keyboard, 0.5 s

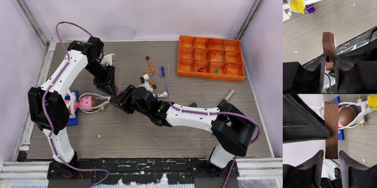R -126 793 412, -70 41 58, 46 89 -7, 30. L -138 788 457, 47 88 -7, 87 -47 -12, 16. Camera 962, -1 87 49, 100 2 0

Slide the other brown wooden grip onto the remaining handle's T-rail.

R> d11 r7 s9 x1 L> x16
